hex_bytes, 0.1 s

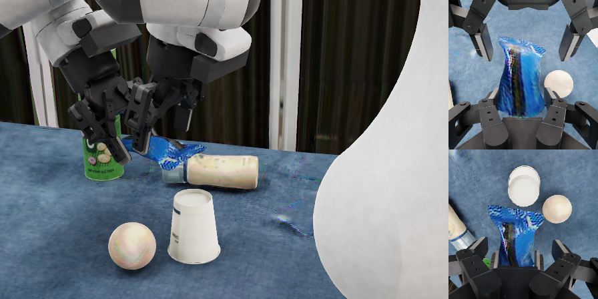R -86 385 914, -20 97 13, -54 0 -84, 85. L -126 413 944, 51 80 -33, -54 0 -84, 56. Camera 550, 0 41 91, 100 0 0

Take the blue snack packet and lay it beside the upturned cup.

80E8367D07EE8277BE01174385480D7D67D7846D06
